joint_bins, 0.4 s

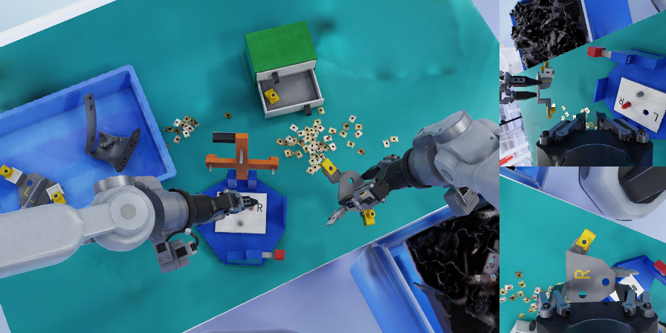R joints -107 -52 38 108 -71 15 23, 404 -191 129, 4 45 -89, -72 63 29, 72. L joints 146 34 -90 -124 21 -2 22, 377 -4 148, 23 -64 -73, -13 73 -67, 14. Camera 115 3 1254, 29 0 -96, -2 -100 0

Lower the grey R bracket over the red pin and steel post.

113 151 133 114 109 93 173 164 149 104 130 143 126 94 66 38
